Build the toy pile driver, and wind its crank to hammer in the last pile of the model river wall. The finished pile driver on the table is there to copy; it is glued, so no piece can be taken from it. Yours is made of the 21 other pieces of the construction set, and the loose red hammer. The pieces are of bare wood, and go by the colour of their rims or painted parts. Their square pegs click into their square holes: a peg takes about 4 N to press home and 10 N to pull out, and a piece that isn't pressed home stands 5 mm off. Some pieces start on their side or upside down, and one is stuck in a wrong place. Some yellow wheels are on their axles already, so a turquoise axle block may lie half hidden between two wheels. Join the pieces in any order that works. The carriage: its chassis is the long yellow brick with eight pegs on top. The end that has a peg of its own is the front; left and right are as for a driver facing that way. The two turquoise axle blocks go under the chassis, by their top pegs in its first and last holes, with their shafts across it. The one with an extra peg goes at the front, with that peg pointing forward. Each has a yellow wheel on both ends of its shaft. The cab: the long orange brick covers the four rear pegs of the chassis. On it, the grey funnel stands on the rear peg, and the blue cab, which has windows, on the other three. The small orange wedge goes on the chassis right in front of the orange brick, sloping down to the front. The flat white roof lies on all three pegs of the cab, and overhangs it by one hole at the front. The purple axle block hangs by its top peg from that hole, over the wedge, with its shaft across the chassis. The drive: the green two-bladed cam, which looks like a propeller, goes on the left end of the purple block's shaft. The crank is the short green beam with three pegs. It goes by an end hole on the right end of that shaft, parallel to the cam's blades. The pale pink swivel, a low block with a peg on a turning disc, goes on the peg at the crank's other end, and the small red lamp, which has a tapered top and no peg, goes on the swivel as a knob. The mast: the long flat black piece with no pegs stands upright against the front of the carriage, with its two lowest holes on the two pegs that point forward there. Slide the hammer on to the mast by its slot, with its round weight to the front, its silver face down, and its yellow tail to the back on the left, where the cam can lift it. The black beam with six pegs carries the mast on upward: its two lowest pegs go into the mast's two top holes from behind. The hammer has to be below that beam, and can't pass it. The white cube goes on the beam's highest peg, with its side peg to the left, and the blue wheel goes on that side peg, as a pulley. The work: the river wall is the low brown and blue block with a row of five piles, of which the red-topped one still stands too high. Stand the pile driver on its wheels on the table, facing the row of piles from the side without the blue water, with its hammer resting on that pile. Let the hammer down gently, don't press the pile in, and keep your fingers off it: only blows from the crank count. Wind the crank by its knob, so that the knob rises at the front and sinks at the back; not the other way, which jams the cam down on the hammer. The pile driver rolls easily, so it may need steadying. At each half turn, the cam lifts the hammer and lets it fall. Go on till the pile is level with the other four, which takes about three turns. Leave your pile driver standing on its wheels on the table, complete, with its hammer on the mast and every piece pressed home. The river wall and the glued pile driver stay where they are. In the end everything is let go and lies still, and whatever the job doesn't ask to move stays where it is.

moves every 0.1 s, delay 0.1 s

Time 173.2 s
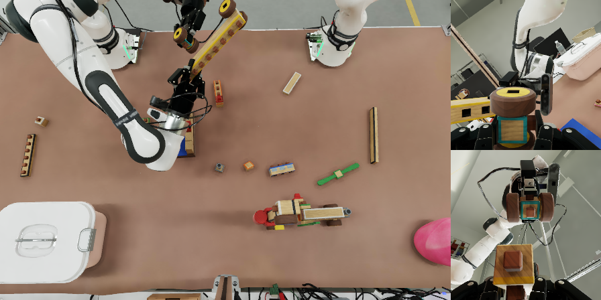C569 R471647387537464586438422494033e382605395 L458649407486510402421559517043e573616522

R537477511514505508490 L536494512517497497490
R536476510515505508490 L534497510516498497490
R536475509516506508490 L533498510515498497490
R532477508515505507490 L529499510513498497490
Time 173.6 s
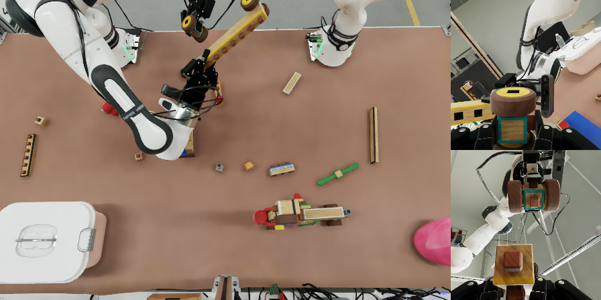C569 R483640389545454577441420487033e383602398 L467642410487518403420557521043e582606523

R534477509515505507490 L530498511513498496490
R536475510516505507490 L531497511513498496490
R533477508515504506490 L527500510512498496490
R534476510515503506490 L528499509513499496490
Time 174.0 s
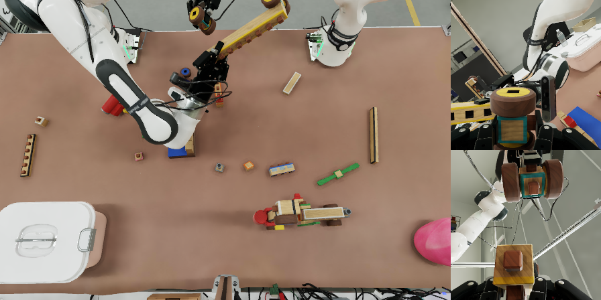C569 R493633391553445565444420478033e384598401 L474636412488523403420555523043e589600523

R536474509516503506490 L529499509513499496490
R531477507514503505490 L526503507513499496490
R533475508515503505490 L528502508513499495490
R535473509516503505490 L529502508514499495490
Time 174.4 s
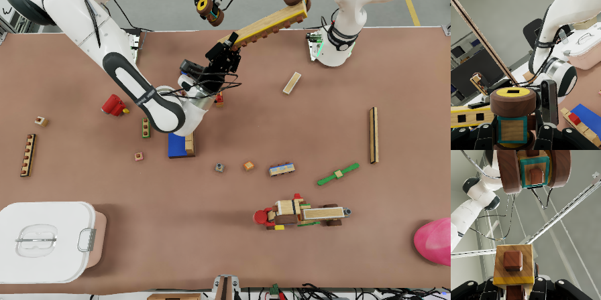C569 R504627393559438552446422468033e386595404 L481628413488527405419553525043e598594522

R529476507514502504490 L524505507513499495490
R533474509515502504490 L526503508513499495490
R537471509517502503490 L528502508513499495490
R542467509519503503490 L532498508514499495490
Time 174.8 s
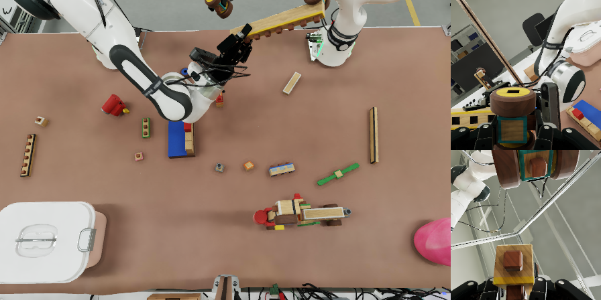C569 R513622394563433540446426460033e387593406 L487623414489531406418551527043e605590521

R545465511519503502490 L535496508514499495490
R544465511518503502490 L537495508515500495490
R541466510516502501490 L538495508515500494490
R528472506511500500490 L527504506513500494490
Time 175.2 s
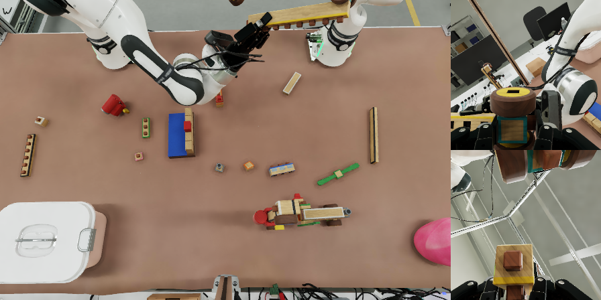C569 R528614397567428520445434448033e390591409 L499612415490538408417547529043e617587520

R520476503508499500490 L526505506513500494490
R516478498506499499490 L527503505513500494490
R514479496505499499490 L525504504512500493490
R511480497503499498490 L529499504513500493490
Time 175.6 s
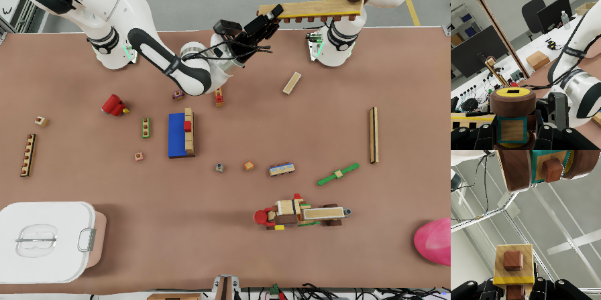C569 R532612399568428514445437445033e391590411 L507606416490545411416544532043e627584517

R509481497502498498490 L532497504513500494490
R507482497501498498490 L533495504513500494490
R507482496501498498490 L536492503513500494490
R506482496501498498490 L537490503513499494490
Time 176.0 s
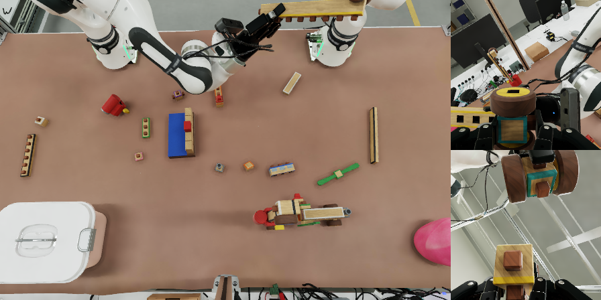C569 R533612399568428513445438444033e391590411 L515601416490552415416541535043e634583515

R506482497501498498490 L532493504511499494490
R505485497 L529496501512499494490
R504490498 L525502499512500493490
R502496499 L518507499510500493490
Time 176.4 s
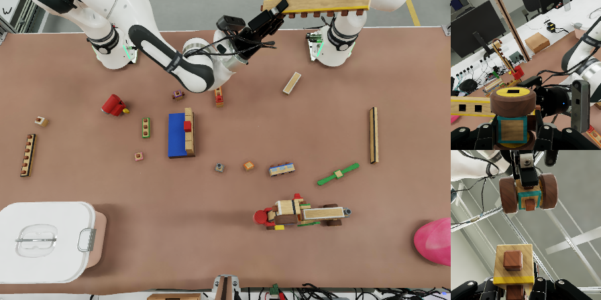C569 R534608398567427514445439443033e392590411 L526595415491560420415537537043e640583513

L511514496509500493490
R499503500 L505520496509500493490
R499503500 L502523495509501493490
R499503500 L500523496508501493490
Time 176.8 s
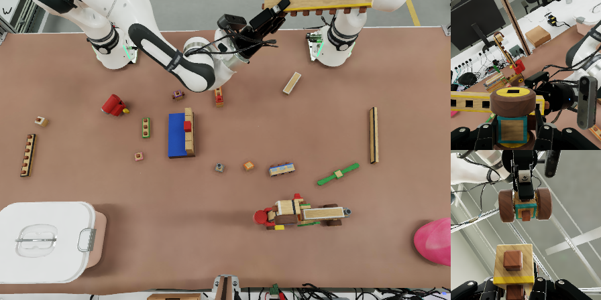C569 R535607398567427514445439443033e392590411 L530594413492564424414535538043e642583512

R499503500 L498524495507501493490
R499503500 L496525495506502493490
R499502500 L494526494505502493490
R499502500 L493526493505502493490
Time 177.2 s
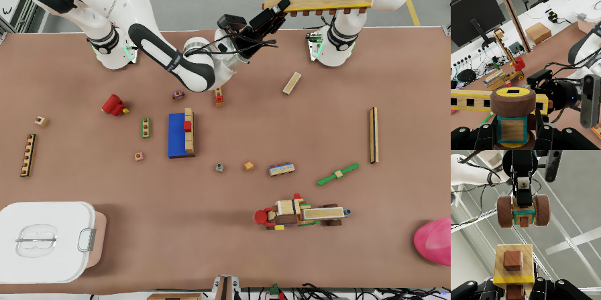C569 R535607398567427514445439443033e392590411 L532595411492566425414534538043e642582511

L492525492505502493490
L492523494505502493490
L492521495505502493490
L491519496505503493490
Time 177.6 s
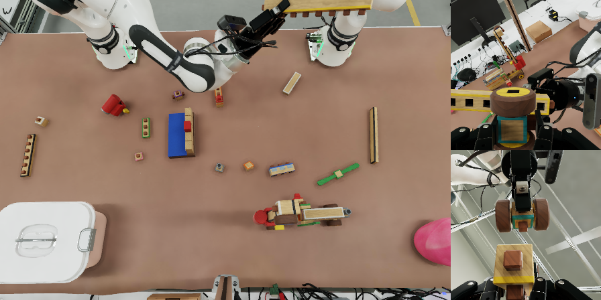C569 R535607398567427514445439443033e392590411 L532597410493566425414534538043e642582511

L491518497504503494490
L491518497504503494490
L491517498504502495490
L492513499503501496490
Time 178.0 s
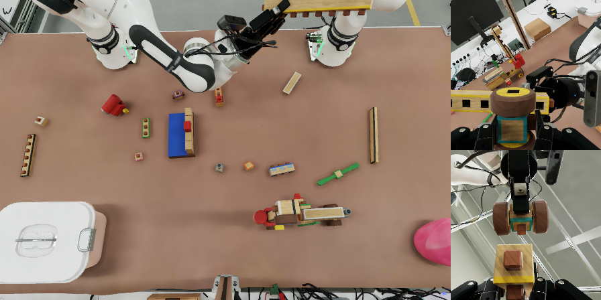C569 R535607398567427514445439443033e392590411 L531599409494567426416536540043e641582511

L494507500502500497490
L497500501
L499495502
L501494503
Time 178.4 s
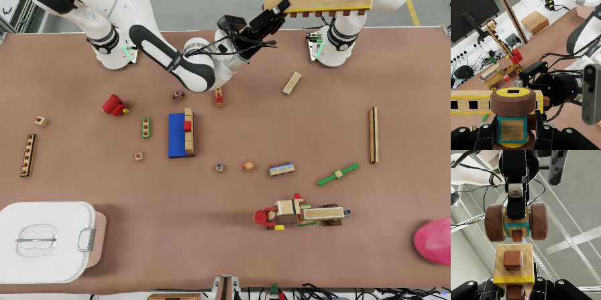C569 R535607398567427514445439443033e392590411 L529603408495569428417537542043e639580509

L502496503
L504499502
L504500501
L503501501
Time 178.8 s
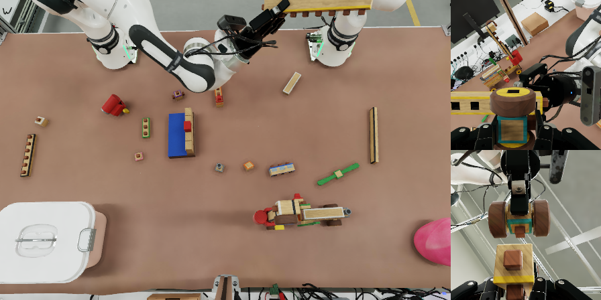C569 R535607398567427514445439443033e392590411 L529602409495569428417537542043e638579509

L502500501
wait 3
L498502501
L494505501
L491507502
